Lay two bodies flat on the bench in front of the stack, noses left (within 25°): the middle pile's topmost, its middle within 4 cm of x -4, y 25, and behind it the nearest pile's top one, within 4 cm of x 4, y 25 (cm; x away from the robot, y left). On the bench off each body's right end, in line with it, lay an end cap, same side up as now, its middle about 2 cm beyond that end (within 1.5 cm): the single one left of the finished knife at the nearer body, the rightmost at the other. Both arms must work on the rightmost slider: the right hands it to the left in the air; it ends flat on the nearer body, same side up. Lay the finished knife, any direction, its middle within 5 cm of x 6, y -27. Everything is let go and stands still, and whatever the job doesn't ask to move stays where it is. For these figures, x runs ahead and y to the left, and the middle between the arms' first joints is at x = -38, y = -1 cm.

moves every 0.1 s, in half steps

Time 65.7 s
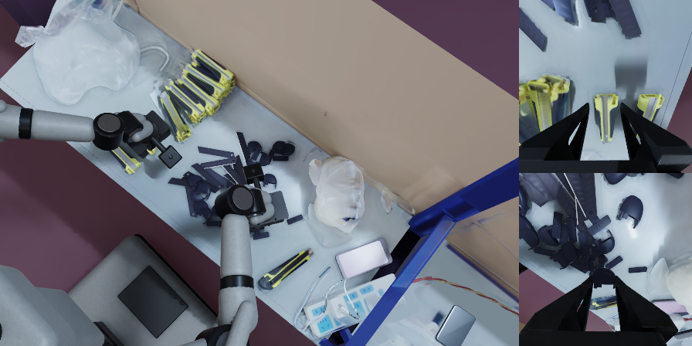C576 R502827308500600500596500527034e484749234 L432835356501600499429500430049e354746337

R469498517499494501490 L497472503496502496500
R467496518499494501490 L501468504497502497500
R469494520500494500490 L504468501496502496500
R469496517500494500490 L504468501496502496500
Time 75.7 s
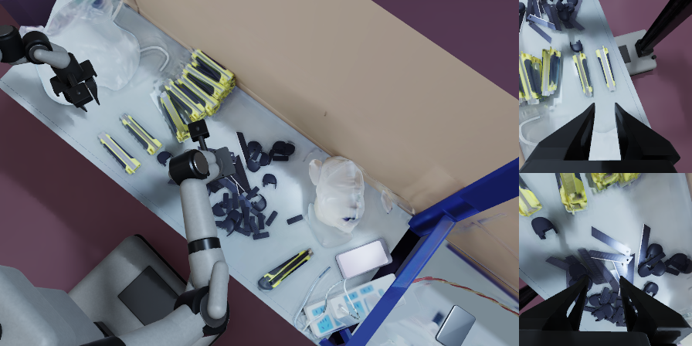C576 R472826338498598522595494531049e474758250 L399810372525587457414500450031e334729333

R550502485510518507500
R568500481511522506500
R552506479506516503500e517500472
R545508480506516506500e514500472
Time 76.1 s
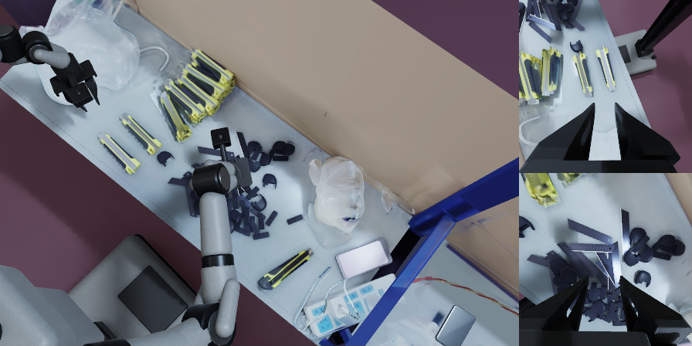C576 R482827334499596528598496519049e477761243 L399810372525587457414500450031e334729333

R554500486508518506500
R572496482513522504500
R548504480507516504500
R534508483504514504500
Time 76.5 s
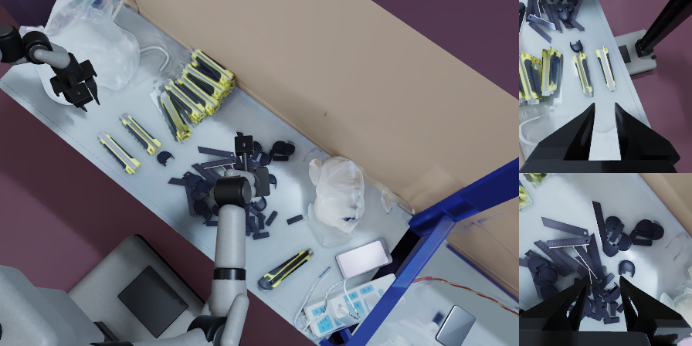C576 R494827331501594533600497506049e479762238 L399810372525587457414500450031e334729333

R534500492507514504500
R538496493508512503500
R530500490506510503500
R523502492504508504500
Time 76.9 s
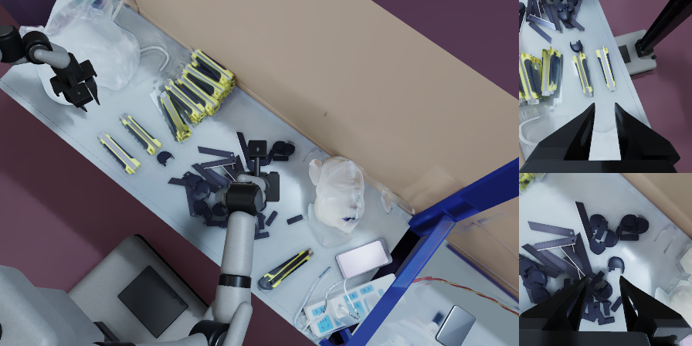C576 R500827329503593537600498499049e480764236 L399810372525587457414500450031e334729333

R518498496504506504500e506494492
R511498497503504503500
R513498496501504501500
R511496500504504501500
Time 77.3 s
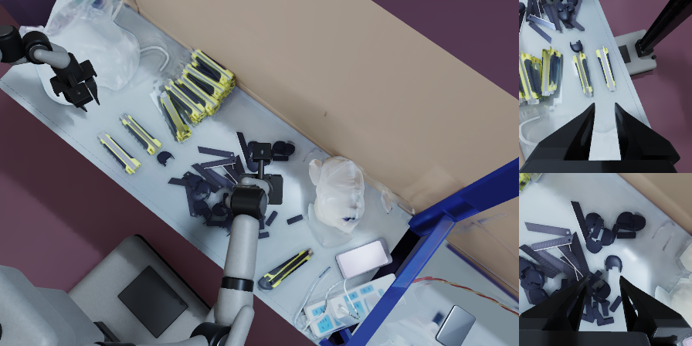C576 R502827329502592538600499496049e480764235 L399810372525587457414500450031e334729333

R514496500504504501500
R516496499
R511498497503504503500
R511496497503506503500
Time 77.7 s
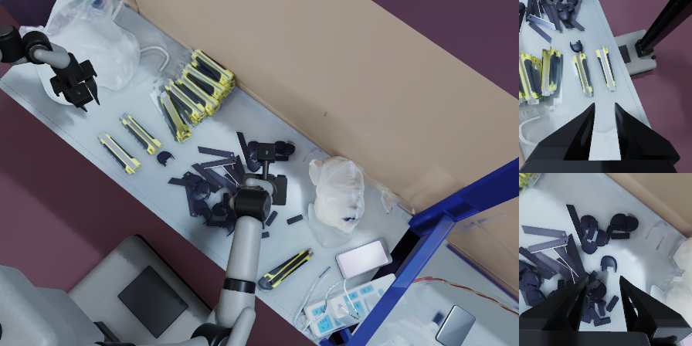C576 R504826328503592540600499494049e480764234 L399810372525587457414500450031e334729333

R509498497
hold
hold
hold
hold
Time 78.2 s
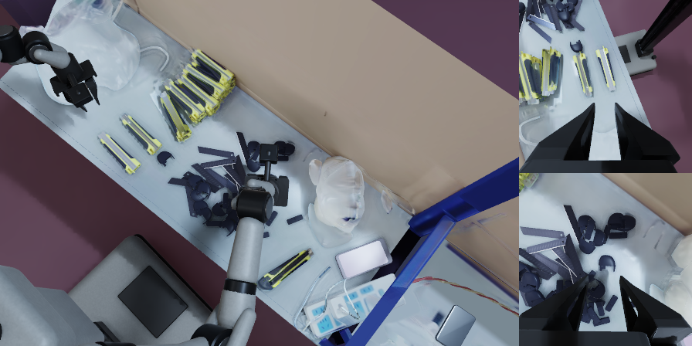C576 R505826328503592540600500493049e480764234 L399810372525587457414500450031e334729333

R503508503
R504518507501504501500
R506536511500508500500
R503546520501508499500
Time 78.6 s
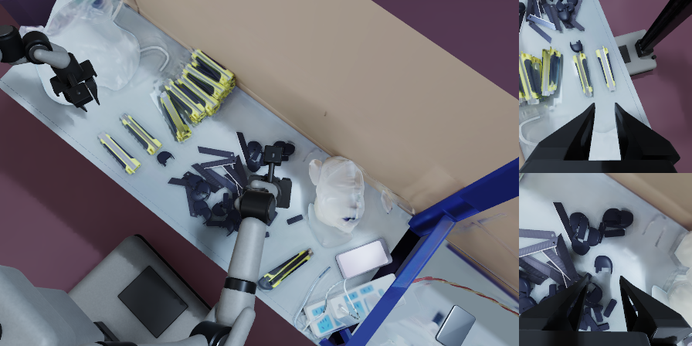C576 R507832329504592540599500489049e479766236 L399810372525587457414500450031e334729333

R500540520
R501528516
R503518514
R498516516
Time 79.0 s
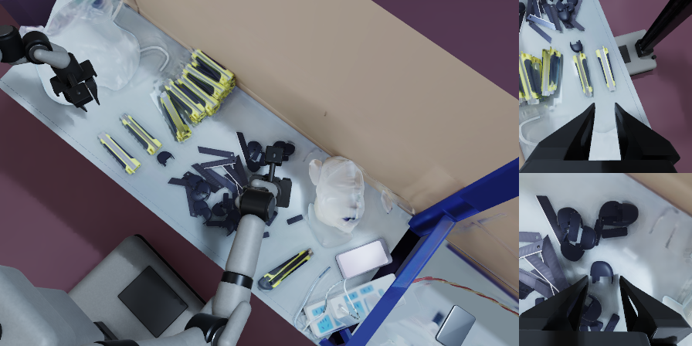C576 R507838330505592540599500487049e477768239 L399810372525587457414500450031e334729333

R496508513
R497500508
R497496506500500500460
R499498504500500500460
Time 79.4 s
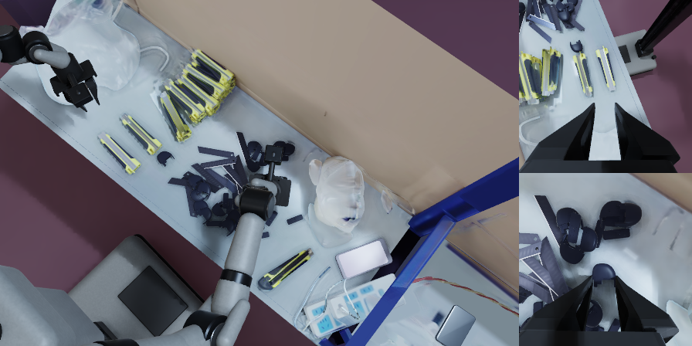C576 R507839331505592540599501487035e476768240 L399810372525587457414500450031e334729333

R499498504500500500465
R500498503500500500466
R500498503500500500466
R500496503500500500466
R500496503
hold
R500488503
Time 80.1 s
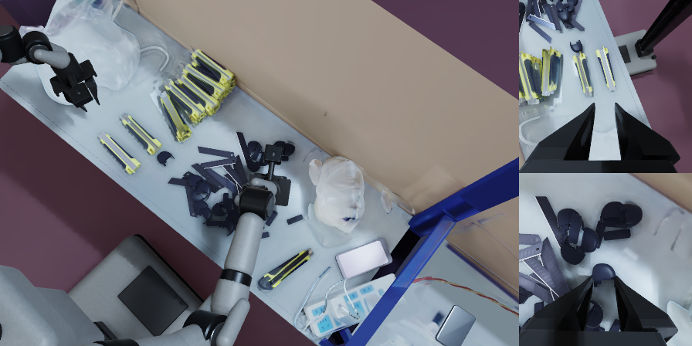C576 R507839331505592540599501487034e476768240 L399810372525587457414500450031e334729333

R499478501
R497460497
R497442497
R507452493
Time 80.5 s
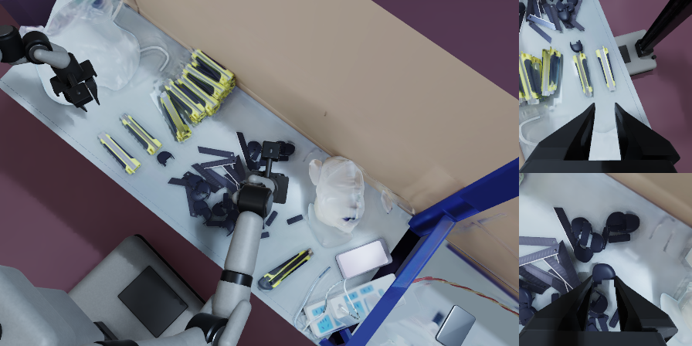C576 R505832332504591540599502487034e477767239 L399810372525587457414500450031e334729333

R506468494
R501486496
R500494497
hold
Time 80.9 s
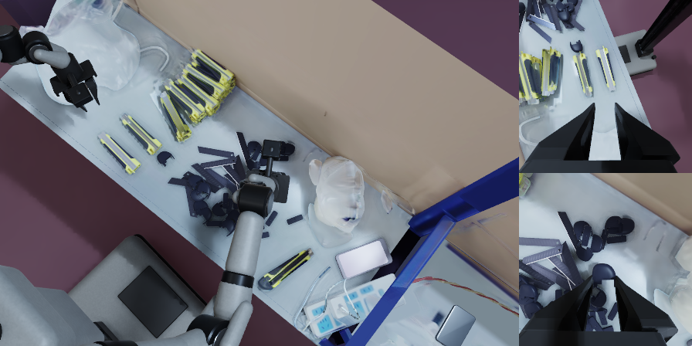C576 R505829331504591540599501487034e478766238 L399810372525587457414500450031e334729333

hold
hold
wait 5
R489498500500494500490
R476494501500490500490
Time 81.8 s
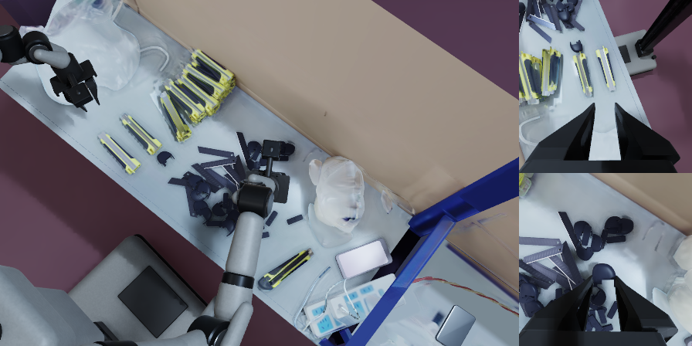C576 R505828331505591540599500488034e478766237 L399810372525587457414500450031e334729333

R449492503500482500490
R426492502500476500490
R432496502499478501490
R436500501499478501490
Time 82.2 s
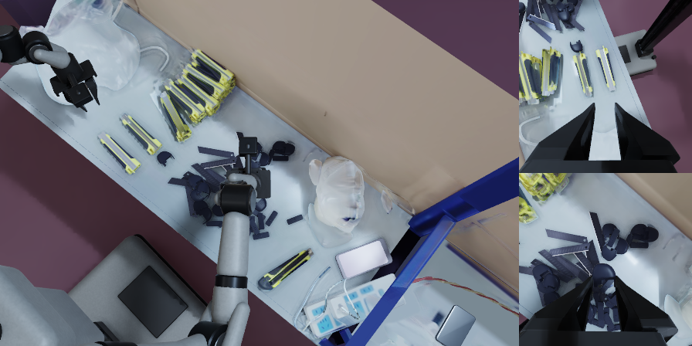C576 R493826332499591541600500502034e479765235 L399810372525587457414500450031e334729333

R432502500499476501490
R424498502500472500490
R452496505500482500490
R455498505503482500490
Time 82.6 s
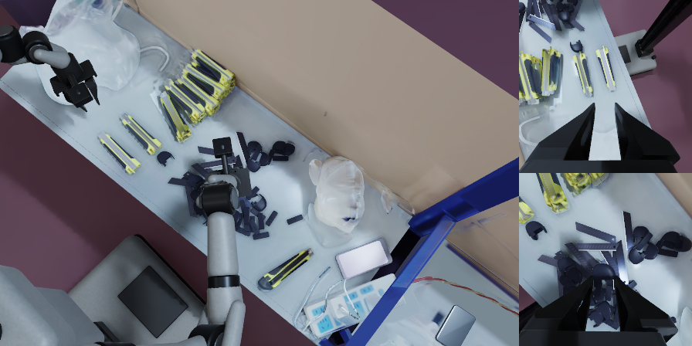C576 R480826332492592539599501517034e479764235 L399810372525587457414500450031e334729333

R439498507503478500490
R421500505500472500490
R450498507501482499490
R450492512504482499490
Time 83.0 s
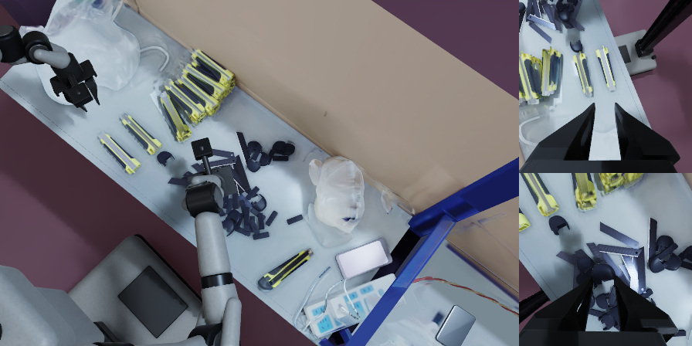C576 R470827331488592537595501530034e479763235 L399810372525587457414500450031e334729333

R436496510503476500490
R417498509501470501490
R446494511503480500490
R449492511503482500490
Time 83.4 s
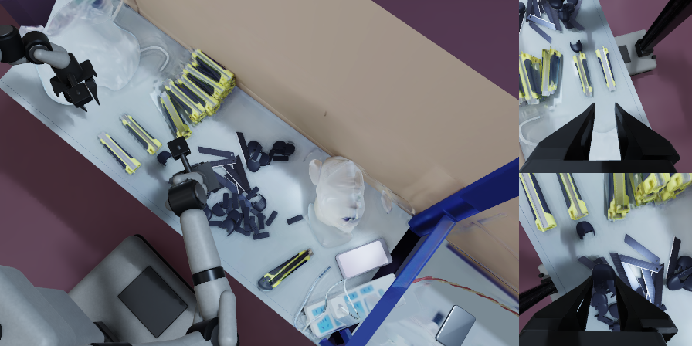C576 R458827332482592535591502543034e479762237 L399810372525587457414500450031e334729333

R435496508501476499490
R415498508503470500490
R442492512504480501490
R449496508503480500490
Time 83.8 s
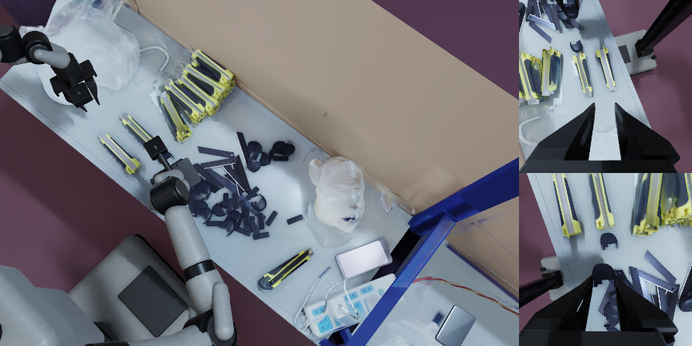C576 R446826333477592533583501556034e477760241 L399810372525587457414500450031e334729333

R436502507501474499490
R426504505500470500490
R442506510503480500490
R460512508503488500490
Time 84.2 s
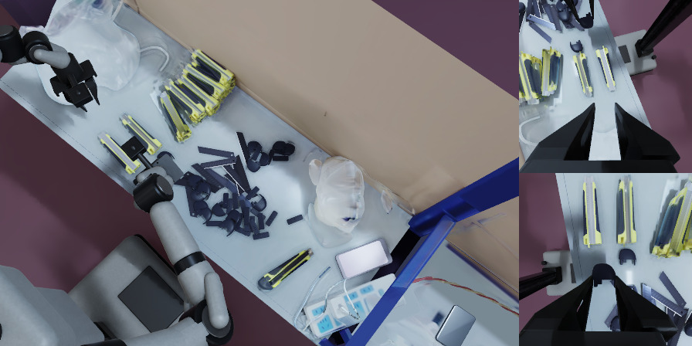C576 R434827333472592529574501568034e476759245 L399810372525587457414500450031e334729333

R465516504501492499490
R467516504500494500490
R472512503500494500490
R482510501
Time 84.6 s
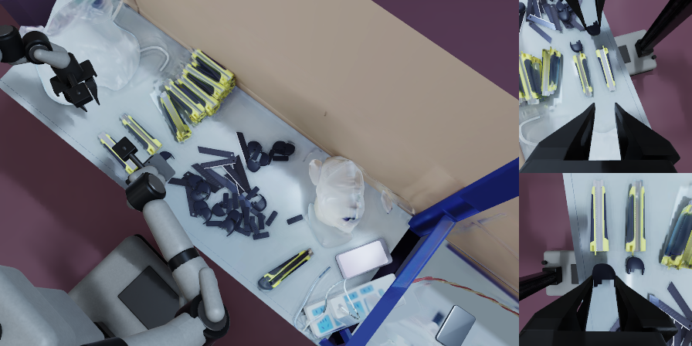C576 R429829334471592528571501570034e474761247 L399810372525587457414500450031e334729333

R486512500
R487512501
R490512501
R490512501
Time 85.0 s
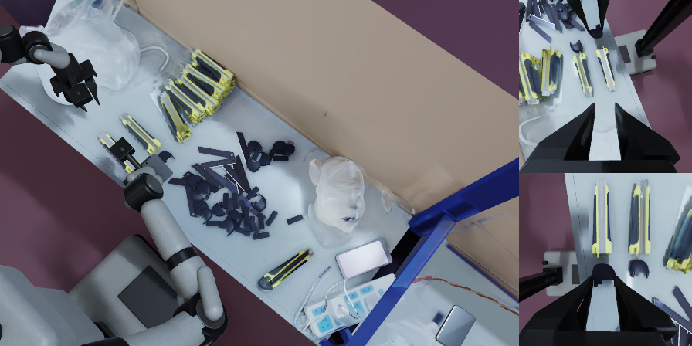C576 R428831334471592528571501570034e473762247 L399810372525587457414500450031e334729333

R490512501
R489512500
R490510501
R494506503
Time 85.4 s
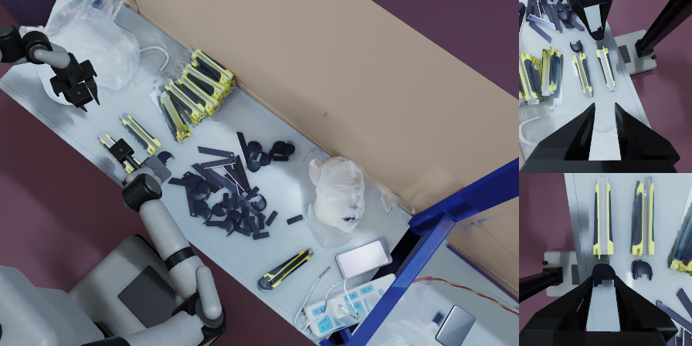C576 R427832334471592528571501570034e472763248 L399810372525587457414500450031e334729333

R494504503
R494502503
R494502503
R494502503
R494502503
R496502501
R496502501
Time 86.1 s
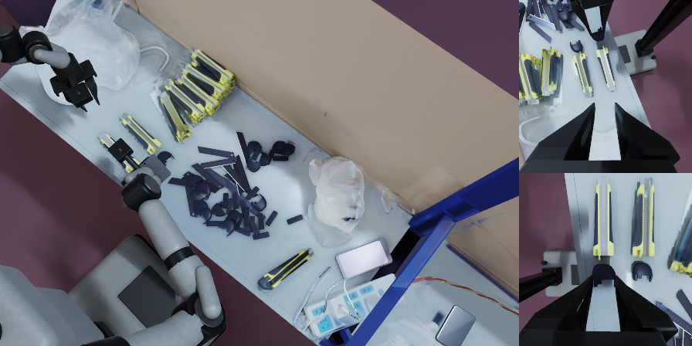C576 R427832334471592528571501570034e472763248 L399810372525587457414500450031e334729333

hold
hold
R496510501
R494516503503496500490
R494524500
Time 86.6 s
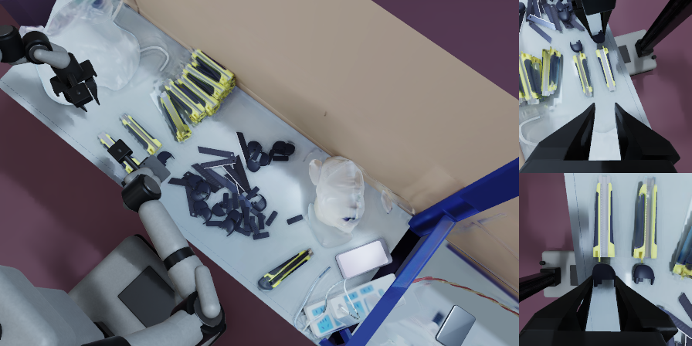C576 R426834334471591528570500571034e472763248 L399810372525587457414500450031e334729333

R496526501
R497524500
R494518500
R497510500
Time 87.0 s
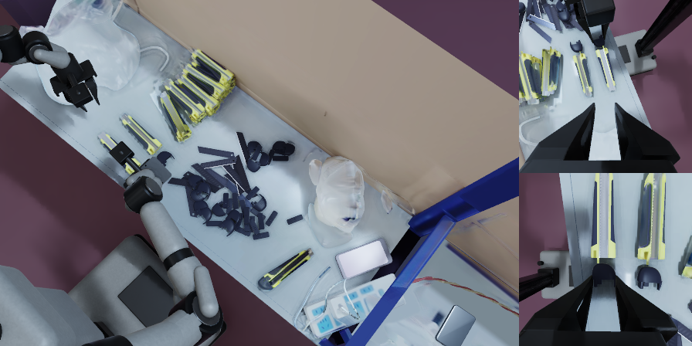C576 R426838335471591529570500571034e471765248 L399810372525587457414500450031e334729333

R497504500
R497500500500498500517
R497500500500498500517
R500500500500498500515
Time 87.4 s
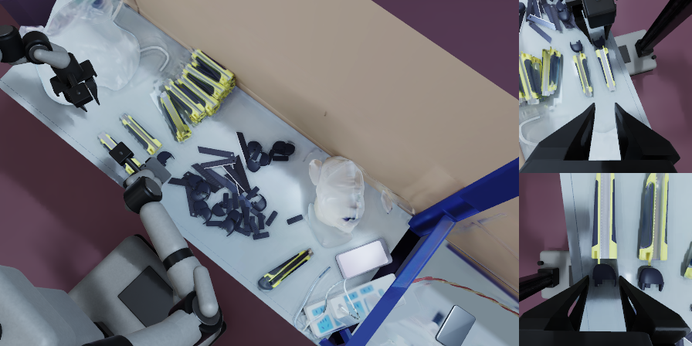C576 R426839335471591529570500572048e470765248 L399810372525587457414500450031e334729333

hold
hold
hold
hold
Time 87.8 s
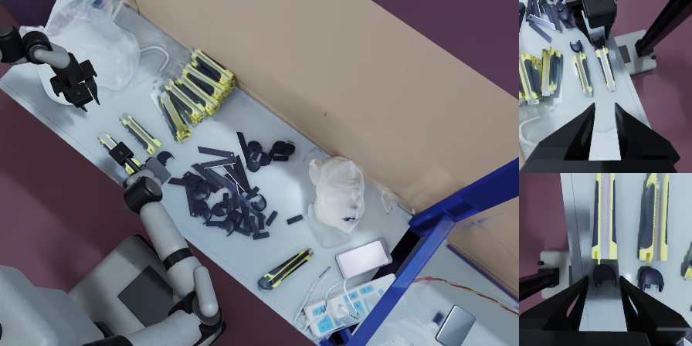C576 R426839335471591528569500572049e470765248 L399810372525587457414500450031e334729333

R499488499
R499474499
R504444499497492494500
R507422496496486487500
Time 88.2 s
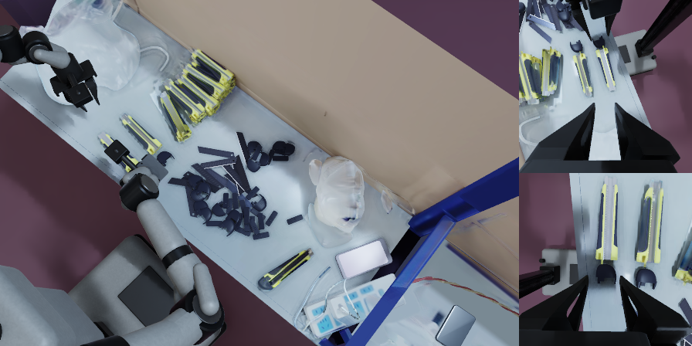C576 R425832335472592527566498575049e472761249 L399810372525587457414500450031e334729333

R540436492497478480500
R560468481494474480500
R559492483496484484500
R564496485499486484494
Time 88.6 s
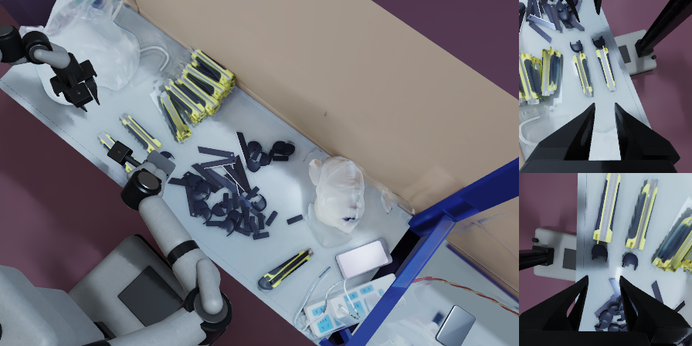C576 R433825332479595521555494583049e476748250 L399810372525587457414500450031e334729333

R565500481497480483494
R567502479497482483500
R575500485499484482500
R572504479497480483500
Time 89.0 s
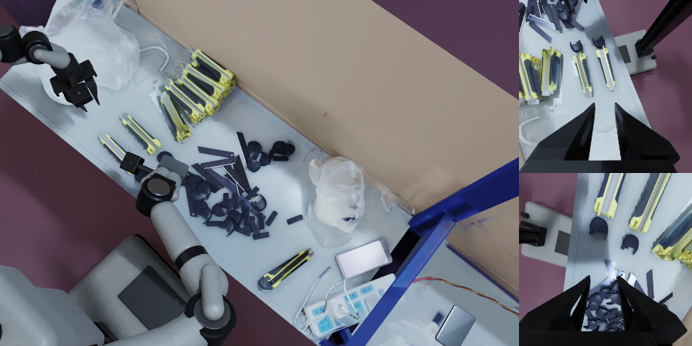C576 R445826328487598517539490591043e479739247 L399810372525587457414500450031e334729333

R575504479496482484500
R578502479497482483495
R575504479497480483495
R572504479497482483500
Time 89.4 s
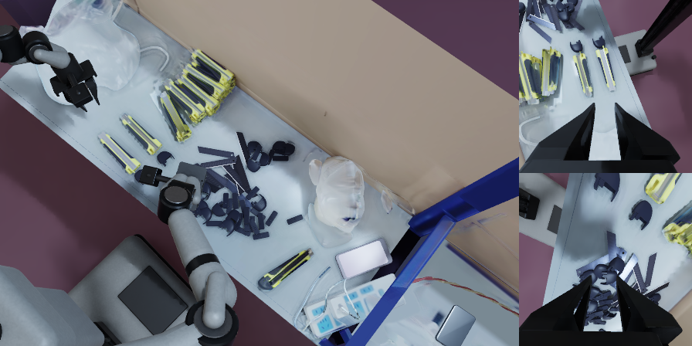C576 R460828324495599513524488596039e480733243 L399810372525587457414500450031e334729333

R578502479497482483500
R575502479497480483500
R574502478497482483500
R574502478497482483495
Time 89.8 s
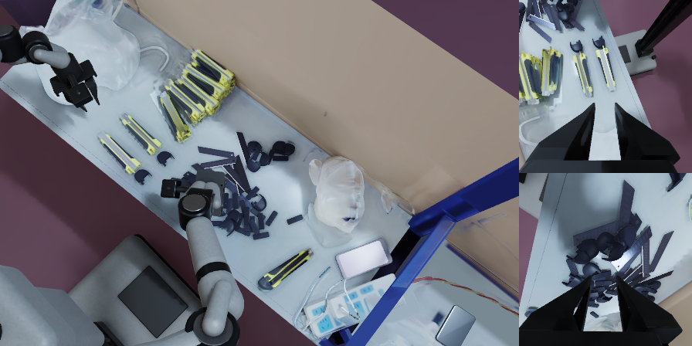C576 R474829320505599512508488599037e481729240 L399810372525587457414500450031e334729333

R574504478496480482495
R574504478497482483500
R571502478496482484500e506496483
R575502479497480483500
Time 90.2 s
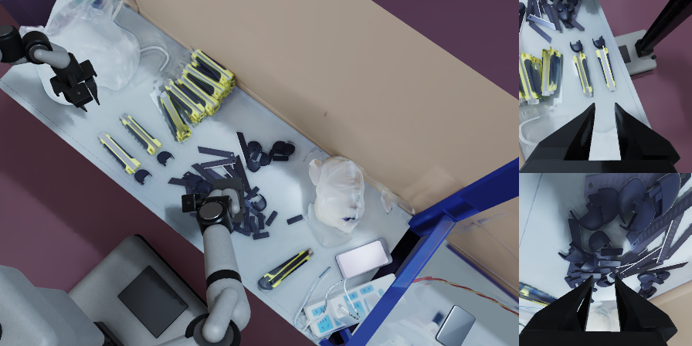C576 R488830315516598511491491599034e482727238 L399810372525587457414500450031e334729333

R572504479499482484500
R571502481499482484495
R569504479499480484495
R568502483499482484500
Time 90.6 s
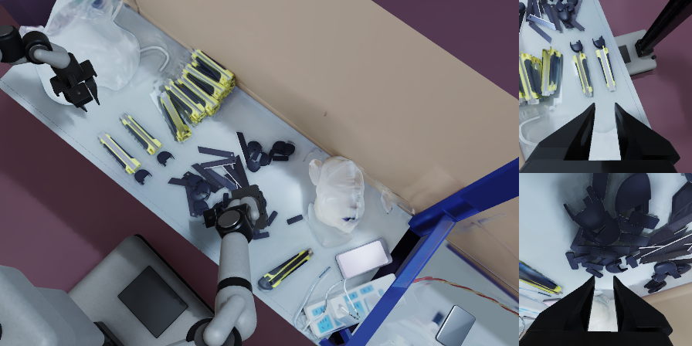C576 R502831311525596512476495597029e482727236 L399810372525587457414500450031e334729333

R542498489500490492500
R530500493500490494500
R534500495500488492500
R540500492500490492500
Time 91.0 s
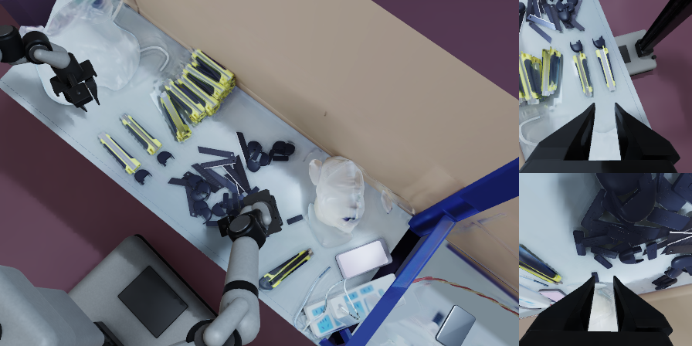C576 R509832309529595512469497595029e482726236 L399810372525587457414500450031e334729333

R528500495500492494500
R520500497501494496500
R517500497501494496500
R507500499
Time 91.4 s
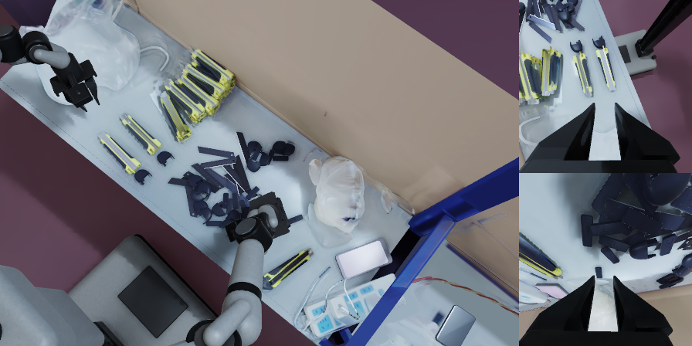C576 R514832308532594514464499593029e482726235 L399810372525587457414500450031e334729333

R507500499
R508498500501498499500
R511498500500496497500
R508500500
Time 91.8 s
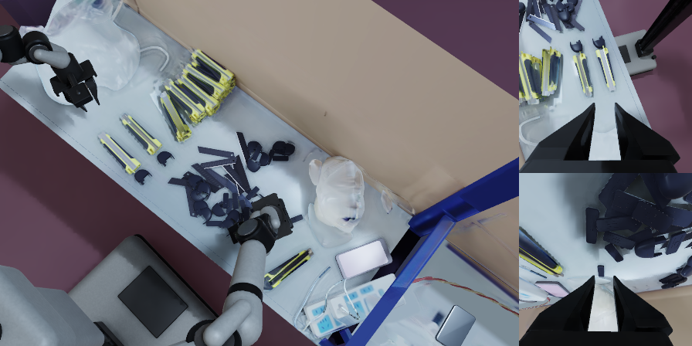C576 R516832307534593513463500593029e482726235 L399810372525587457414500450031e334729333

R510500499501496499500
R508500500
R506500500
hold
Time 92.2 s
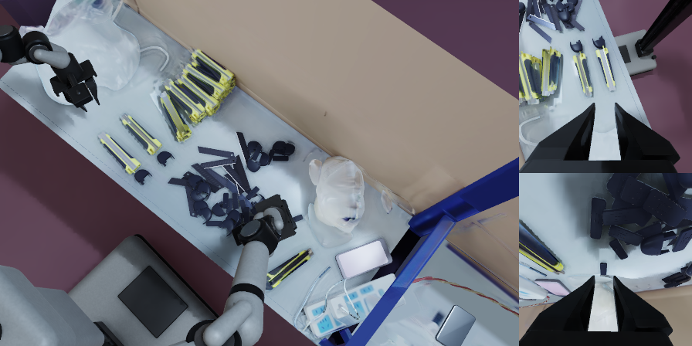C576 R517832307534593514462500592029e482727236 L399810372525587457414500450031e334729333

R499498504
R497498503
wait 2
R504512504
R510524504
R511532503
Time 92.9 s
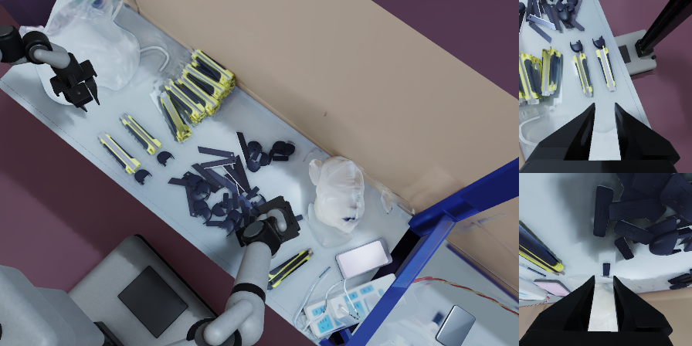C576 R520835306535593514462501592029e482728236 L399810372525587457414500450030e334729333

R504534507501500501500
R499518510
R494506508
R497502508
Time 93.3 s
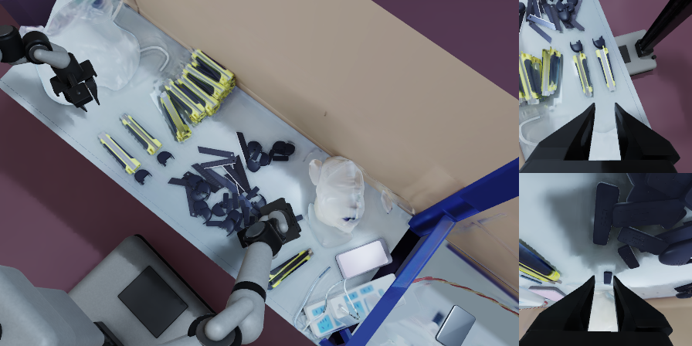C576 R521838306535593513462501592029e482731238 L399810372525587457414500450030e334729333

R497504508
R497506508
R497508508
R499508507
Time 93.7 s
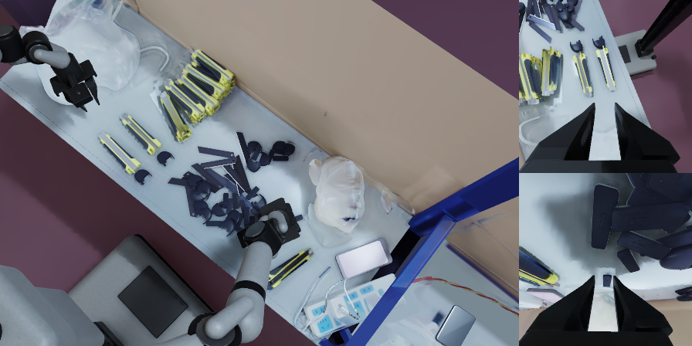C576 R520840306535593513462501592029e482732238 L399810372525587457414500450030e334729333

R497506508
R499504507
R497504506
R497504506501500501471
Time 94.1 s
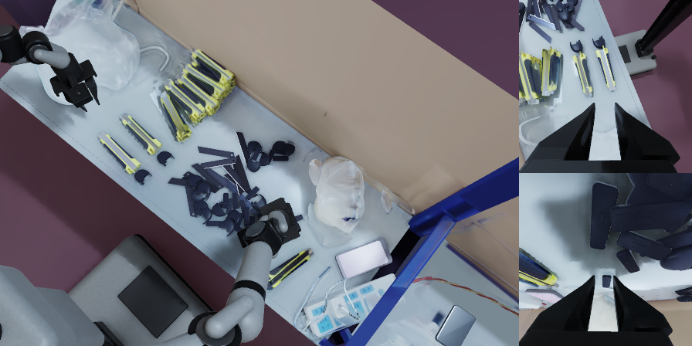C576 R520840306535593514461501592021e482733238 L399810372525587457414500450030e334729333

R497504506501500501471
R499504501500502500486
R500504500500502500491
R500504497500502500491
R500504497500500500491
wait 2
R497494500
R496484499
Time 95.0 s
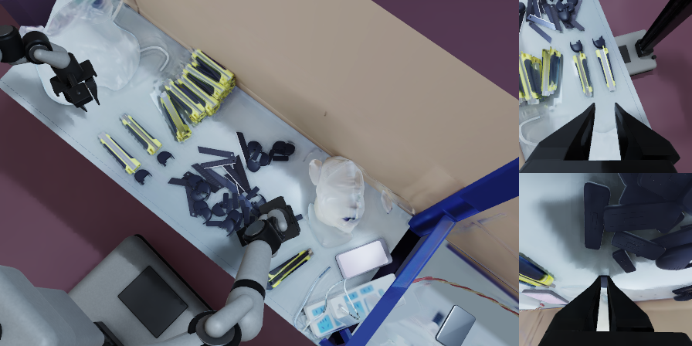C576 R520840307534593515461500592009e481732238 L399810372525587457414500450030e334729333

R496460499
R500442494
R507444496
R506462494
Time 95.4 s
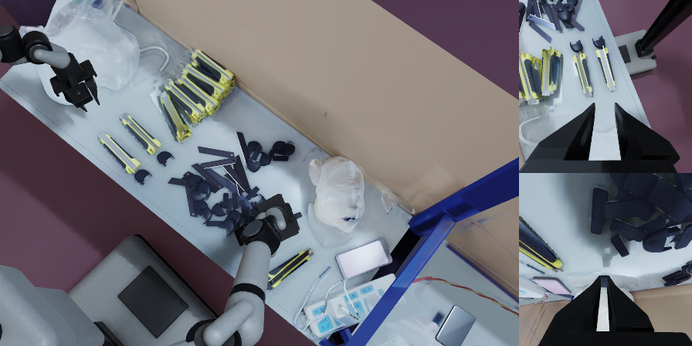C576 R519831307535592515460500592009e482726236 L399810372525587457414500450030e334729333

R501484496
R497496497
hold
hold
hold
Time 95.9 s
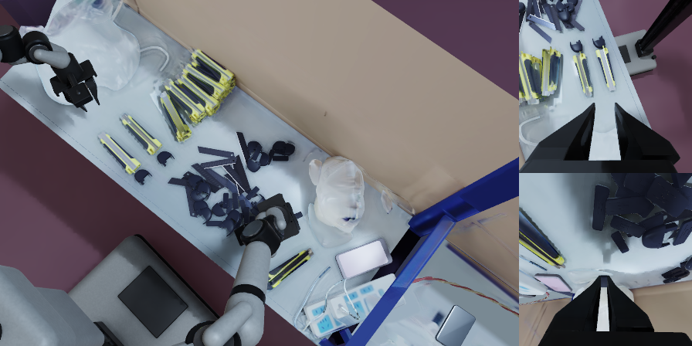C576 R519830307535592515460500592009e482725235 L399810372525587457414500450030e334729333

hold
hold
hold
hold
R494496500500496500491 L503500497
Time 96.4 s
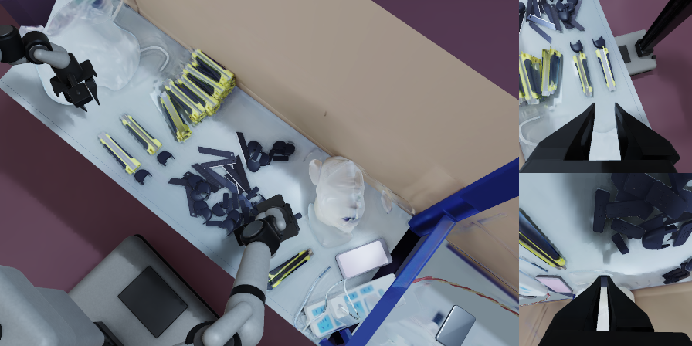C576 R518830306534593515461500592009e482725235 L399810372525587457414500450030e334729333

R489492503500492500491 L506500494499500499500
R482486507500486500491 L509500492
R476482510501482499491 L510500490497502497500
R474482511501480499491 L513498487
